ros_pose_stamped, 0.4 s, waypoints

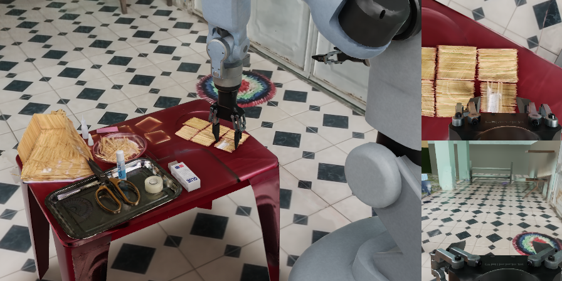R 537 -232 124, 95 11 -29, 12 -99 2, 103. L 404 225 12, 0 0 -100, -90 -44 0, 58. Camera -577 893 793, 71 -45 -55, -53 -85 0
right_pose: {position: {x: 0.5374, y: -0.2324, z: 0.1241}, orientation: {x: -0.800, y: -0.053, z: -0.597, w: 0.028}}
right_gripper: {position: 0.1034}
left_pose: {position: {x: 0.4038, y: 0.2250, z: 0.0122}, orientation: {x: 0.848, y: -0.530, z: 0.001, w: 0.001}}
left_gripper: {position: 0.0581}

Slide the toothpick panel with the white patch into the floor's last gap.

left_pose: {position: {x: 0.4035, y: 0.2253, z: 0.0122}, orientation: {x: 0.848, y: -0.530, z: 0.008, w: -0.011}}
left_gripper: {position: 0.0735}
